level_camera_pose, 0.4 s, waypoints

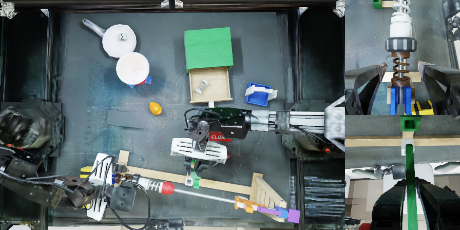R 45 742 -119, -12 74 -66, 99 1 -16, 12. L -148 679 -133, 44 90 -8, -16 -1 -99, 46. Camera 846, -2 100 7, 100 2 0
R511686220488574434599501484012 L463670217544590492484499401046

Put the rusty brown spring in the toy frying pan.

R511686220488574434599501484000 L463670217544590492484499401000
